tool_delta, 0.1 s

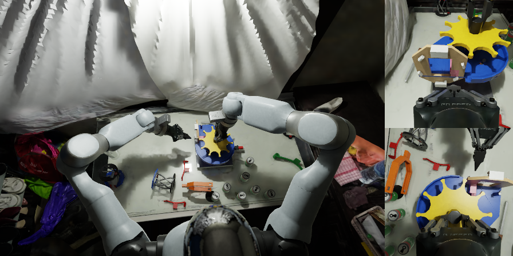R 115 1026 471, -16 99 -3, -18 0 98, 26. L -15 1093 511, 71 71 5, 10 -3 -99, 0. Camera 1230, 0 89 46, 100 0 0

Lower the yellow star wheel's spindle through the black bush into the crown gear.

R498500507500500500474 L500500500
